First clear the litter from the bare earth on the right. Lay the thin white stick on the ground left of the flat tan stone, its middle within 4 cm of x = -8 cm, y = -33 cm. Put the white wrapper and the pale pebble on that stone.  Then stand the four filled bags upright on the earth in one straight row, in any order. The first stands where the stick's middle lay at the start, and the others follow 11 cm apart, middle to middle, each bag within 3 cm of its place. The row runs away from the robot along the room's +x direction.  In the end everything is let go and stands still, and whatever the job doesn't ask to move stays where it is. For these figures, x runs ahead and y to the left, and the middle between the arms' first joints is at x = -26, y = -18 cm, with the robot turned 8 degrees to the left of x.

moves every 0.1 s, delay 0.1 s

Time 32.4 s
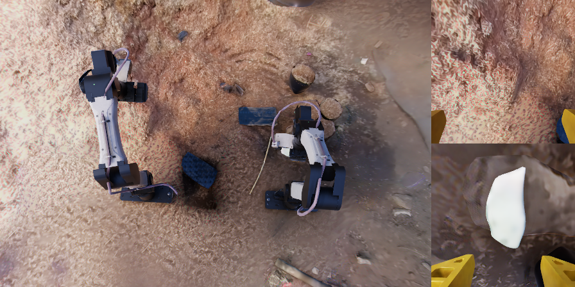C568 R587792353512599508522489597052 L430733386504589546600499493094

R525489460504546506500
R528494466504553507500
R527496475505555508500
R527496481507556509500
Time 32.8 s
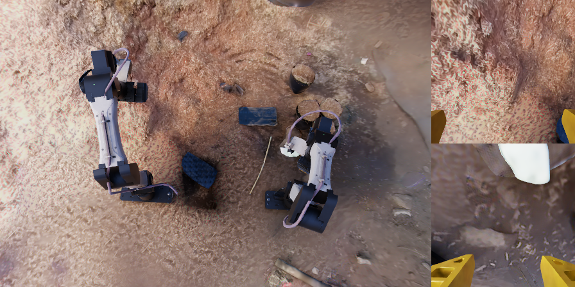C568 R597789340513599505568488572052 L430733386504589546600499493094

R526497482507556509500
R525495481509555507500
R524494481510555506500
R524493480511556504500
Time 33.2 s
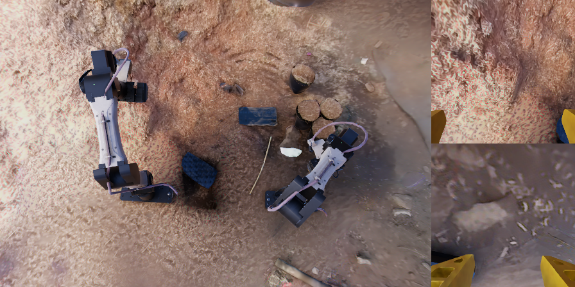C568 R607789331510599503598490519052 L430733386504589546600499493094

R524492480511556503500
R522492477512556501500
R522491476512556499500
R521490474512556496500
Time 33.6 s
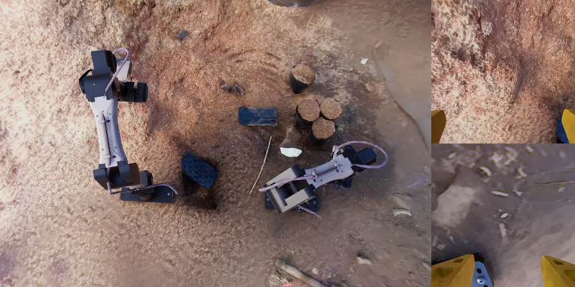C568 R613789321510599504591493459052 L430733386504589546600499493094

R521490472512557495500
R518491469511557493500
R514492467510557493500
R510492465509557492500
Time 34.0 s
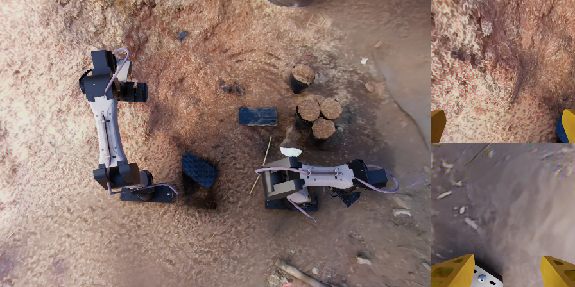C568 R618787309518598502551492414052 L430733386504589546600499493094

R506494463509557491500
R502494461507557490500
R498495460505557490500
R494495459503557490496
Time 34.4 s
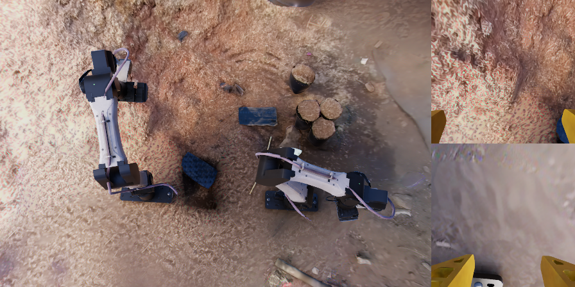C568 R619786296526596494493496400052 L430733386504589546600499493094

R491495457502558490500
R486494456500559490500
R483494456498559490500
R478494457496560491500
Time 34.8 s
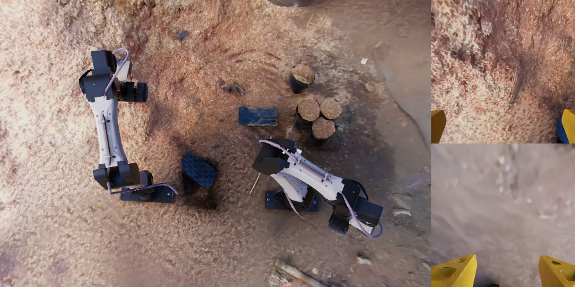C568 R615786284526594480445498417049 L430733386504589546600499493094

R474494457495560491500
R469493457493561492500
R466493457492561493500
R467493452491560494500
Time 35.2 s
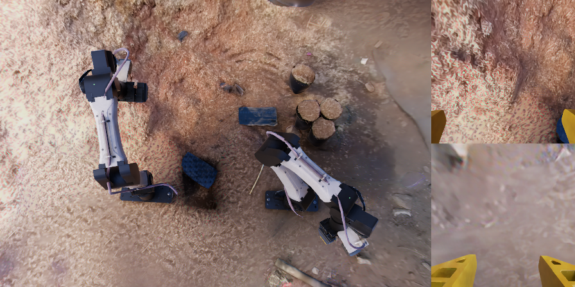C568 R606785270512591461405500470049 L430733386504589546600499493094

R468492447489559495500
R471491443490553497500
R476485439488548497500
R484482447488536497500
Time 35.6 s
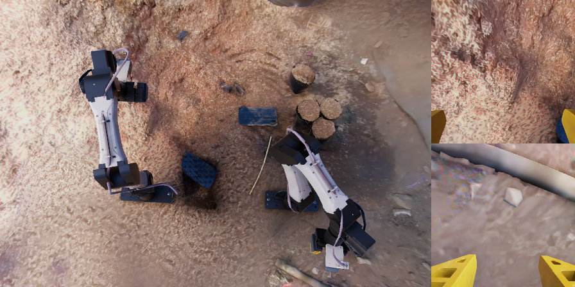C568 R597788257490590457402498519049 L430733386504589546600499493094

R488482459489526497500
R493483475491516497500
R497484483493510497500
R499485487493506498500
